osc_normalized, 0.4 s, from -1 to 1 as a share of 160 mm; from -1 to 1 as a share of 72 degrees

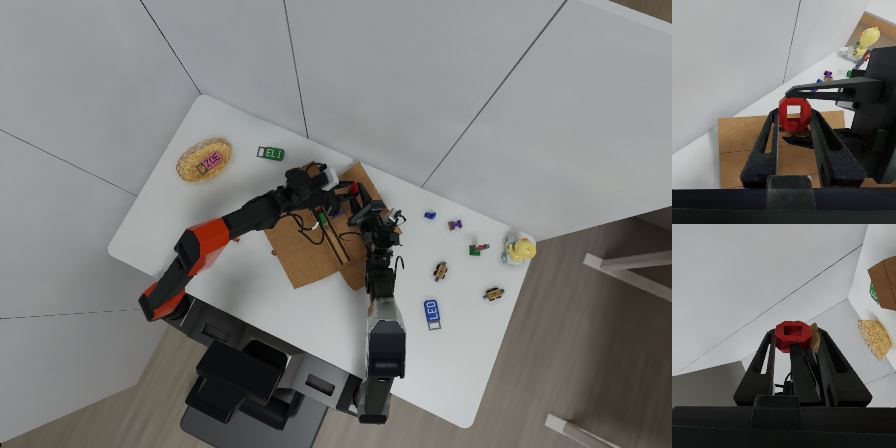R 504 -61 185, 73 67 -12, -45 34 -82, 35. L 503 -56 186, 61 -72 -33, -72 -68 14, 26. Camera 224 -130 1103, 19 8 -98, 41 -91 0

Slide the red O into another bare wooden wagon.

[0.005, -0.005, 0.010, 0.001, -0.004, -0.003, 0.47, -0.008, 0.009, 0.008, -0.004, -0.007, -0.001, 0.18]
